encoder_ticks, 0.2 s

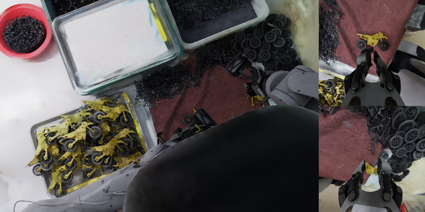R joints -82 -3 50 -130 -32 25 47, 285 -328 65, 35 0 -94, 45 -87 17, 35. L joints 55 -66 -7 -119 64 15 -64, 193 -83 67, 20 -50 -84, -94 -33 -3, 1. Camera 194 29 944, 14 -6 -99, -37 -93 0
1118,2011,2614,565,1689,2338,2584,35,2669,1298,1966,693,2779,2218,1320,1

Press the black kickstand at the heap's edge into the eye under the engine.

1118,1996,2612,579,1677,2331,2587,22,2673,1293,1970,707,2782,2217,1330,0
